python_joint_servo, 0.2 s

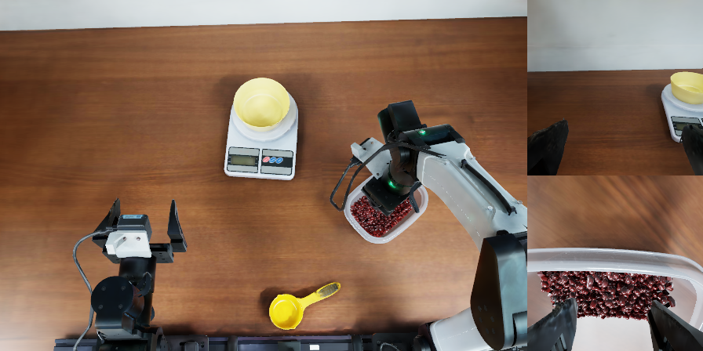R joints 10 97 62 -54 0 -28, 291 -195 75, 1 0 -100, 64 -77 1, 50. L joints -1 2 1 -6 -1 1, 244 245 185, 99 1 -13, 1 -100 0, 95. Camera 41 31 905, 34 2 -94, -1 -100 -2
right.servo_j([0.182, 1.701, 1.089, -0.950, 0.003, -0.496])
right.gripper.move(0.050)
left.servo_j([-0.017, 0.028, 0.021, -0.113, -0.011, 0.022])
left.gripper.move(0.095)

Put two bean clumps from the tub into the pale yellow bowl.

right.servo_j([0.182, 1.735, 1.023, -0.888, 0.002, -0.470])
